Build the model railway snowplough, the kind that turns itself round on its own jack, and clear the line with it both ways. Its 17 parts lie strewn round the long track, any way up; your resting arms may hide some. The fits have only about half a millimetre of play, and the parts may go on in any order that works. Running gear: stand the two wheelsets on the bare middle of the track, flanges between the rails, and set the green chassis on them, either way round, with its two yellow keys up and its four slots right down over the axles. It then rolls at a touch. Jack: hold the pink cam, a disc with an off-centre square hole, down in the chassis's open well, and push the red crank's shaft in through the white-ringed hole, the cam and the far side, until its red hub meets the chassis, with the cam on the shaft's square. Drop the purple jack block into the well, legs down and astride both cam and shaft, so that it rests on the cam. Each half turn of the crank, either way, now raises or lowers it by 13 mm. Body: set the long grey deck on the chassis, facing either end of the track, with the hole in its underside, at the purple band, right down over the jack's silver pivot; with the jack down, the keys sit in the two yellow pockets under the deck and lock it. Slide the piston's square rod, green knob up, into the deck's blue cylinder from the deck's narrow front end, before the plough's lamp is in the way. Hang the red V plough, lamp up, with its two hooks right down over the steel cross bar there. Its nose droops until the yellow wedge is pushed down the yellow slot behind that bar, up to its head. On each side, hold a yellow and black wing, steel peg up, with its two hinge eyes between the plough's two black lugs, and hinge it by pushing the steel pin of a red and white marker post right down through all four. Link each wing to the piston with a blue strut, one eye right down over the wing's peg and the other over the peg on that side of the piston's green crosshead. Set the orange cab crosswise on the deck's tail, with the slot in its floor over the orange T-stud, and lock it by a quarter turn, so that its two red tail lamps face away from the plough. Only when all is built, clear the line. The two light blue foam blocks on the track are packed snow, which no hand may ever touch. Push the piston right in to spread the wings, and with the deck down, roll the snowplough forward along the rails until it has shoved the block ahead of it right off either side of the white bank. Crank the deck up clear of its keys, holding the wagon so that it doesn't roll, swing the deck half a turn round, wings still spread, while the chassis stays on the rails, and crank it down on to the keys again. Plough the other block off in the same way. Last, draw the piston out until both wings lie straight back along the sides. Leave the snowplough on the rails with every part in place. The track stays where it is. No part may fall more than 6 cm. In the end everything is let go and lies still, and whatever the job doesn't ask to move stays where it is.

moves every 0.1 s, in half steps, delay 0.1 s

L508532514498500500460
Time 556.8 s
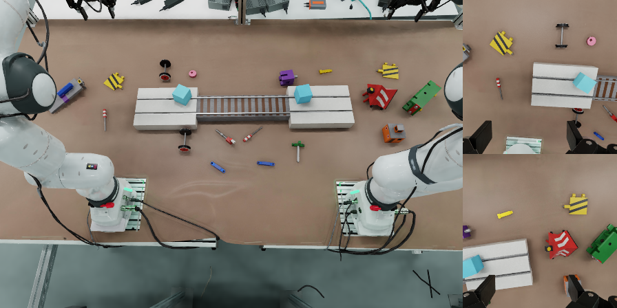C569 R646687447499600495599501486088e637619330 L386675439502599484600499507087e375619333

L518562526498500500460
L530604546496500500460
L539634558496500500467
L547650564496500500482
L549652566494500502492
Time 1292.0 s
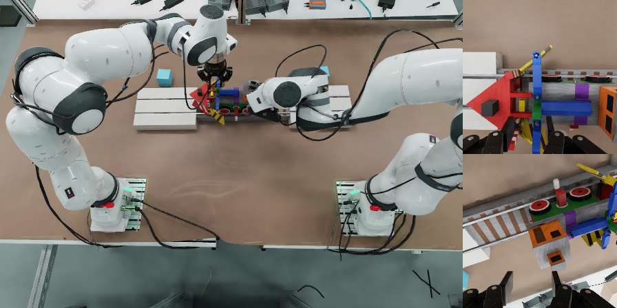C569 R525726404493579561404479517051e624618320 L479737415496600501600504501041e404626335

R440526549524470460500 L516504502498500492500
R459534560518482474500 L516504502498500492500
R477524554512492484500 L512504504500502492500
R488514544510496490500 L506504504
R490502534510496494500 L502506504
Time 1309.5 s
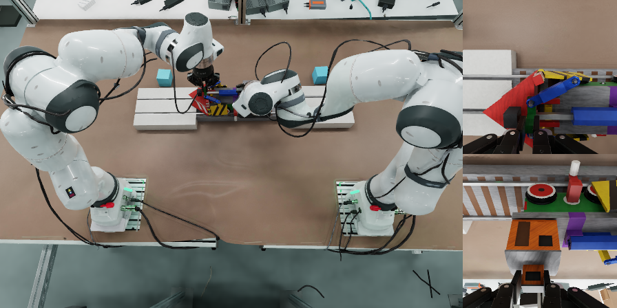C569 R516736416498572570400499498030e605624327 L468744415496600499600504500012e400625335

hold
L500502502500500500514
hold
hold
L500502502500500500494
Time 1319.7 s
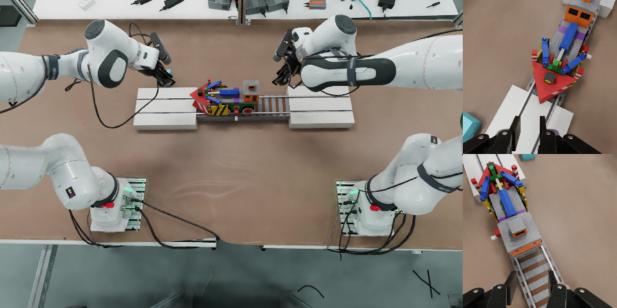C569 R539724414461591517541501591042e634617321 L437725413538590519543501410026e351620311

hold
hold
hold
hold
hold
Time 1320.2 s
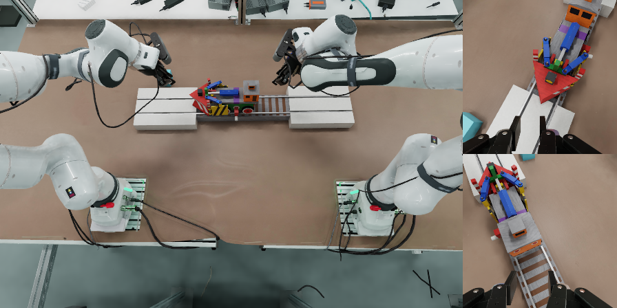C569 R539724414461591517541501591042e634617321 L437725414538590519543501410026e351619312

hold
hold
hold
hold
hold
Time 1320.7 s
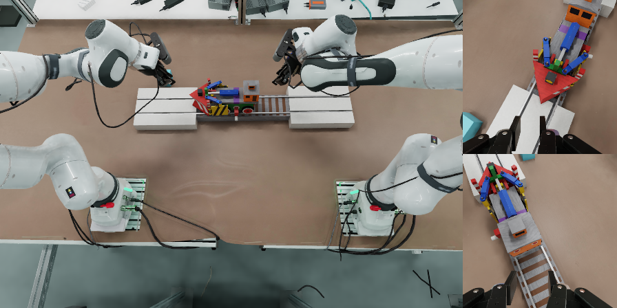C569 R539724414461591517541501591042e634617321 L437725414538590519543501410026e351619312

done
